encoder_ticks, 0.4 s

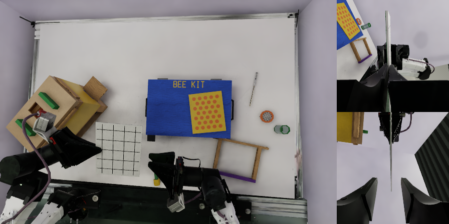R joints 25 65 16 71 -61 -90, 210 -70 272, 5 98 18, -34 -16 93, 40. L joints -15 60 41 21 51 -70, 251 85 316, 43 -90 1, -34 -15 93, 3. Camera 327 -194 896, 5 13 -99, 4 -99 -13
2335,2783,2229,2860,1351,1029,40,1882,2733,2510,2292,2630,1254,3

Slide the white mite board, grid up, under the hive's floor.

2335,2801,2248,2857,1349,1024,39,1882,2733,2510,2292,2630,1254,0
